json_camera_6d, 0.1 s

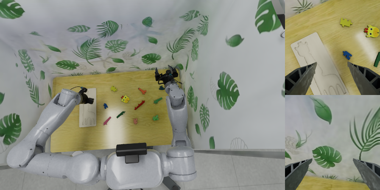R 132 -180 992, -20 -79 58, 98 -19 8, 78. L -375 30 1071, 12 2 99, 93 34 -12, 58. Camera 1191, -1 -33 -94
{"right": {"position": [0.132, -0.180, 0.992], "rotation": [-0.044, -0.586, -0.809, 0.978, -0.190, 0.084], "gripper": 0.078}, "left": {"position": [-0.375, 0.030, 1.071], "rotation": [0.343, -0.939, -0.026, 0.931, 0.343, -0.121], "gripper": 0.058}}

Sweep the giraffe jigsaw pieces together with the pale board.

{"right": {"position": [0.132, -0.180, 0.992], "rotation": [-0.044, -0.586, -0.809, 0.978, -0.190, 0.084], "gripper": 0.078}, "left": {"position": [-0.424, 0.036, 1.063], "rotation": [0.410, -0.903, 0.127, 0.908, 0.392, -0.145], "gripper": 0.058}}
